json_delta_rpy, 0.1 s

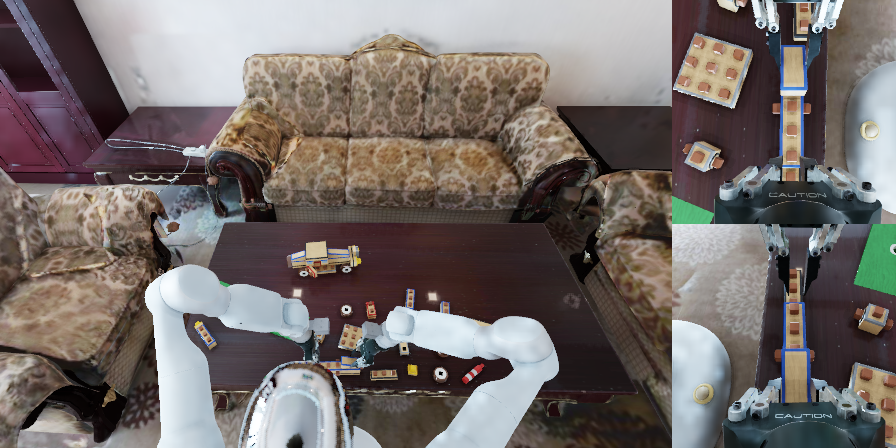R 416 -65 76, -3 51 -86, 100 5 0, 31. L 414 50 95, 0 -19 -98, -100 -4 1, 19. Camera -81 -59 1262, 70 4 -71, 3 -100 -3

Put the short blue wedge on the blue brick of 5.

{"right": {"position": {"x": 0.2, "y": -1.0, "z": 1.7}, "grip": 0.00}}
